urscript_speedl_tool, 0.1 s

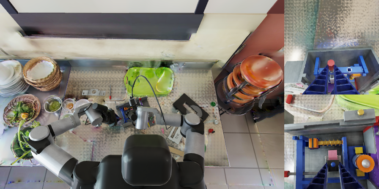R -46 1118 367, -25 86 45, 94 9 33, 22. L -146 1119 315, 37 92 13, -32 -1 95, 12. Camera 1171, 2 91 41, 100 -2 0

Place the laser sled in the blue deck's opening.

speedl(in_tool([0.000, 0.000, 0.000, 0.00, 0.00, 0.00]), a=5) # right
rq_move(209) # right
speedl(in_tool([-0.019, 0.002, 0.012, 0.00, 0.00, 0.00]), a=5) # left
rq_move(255) # left
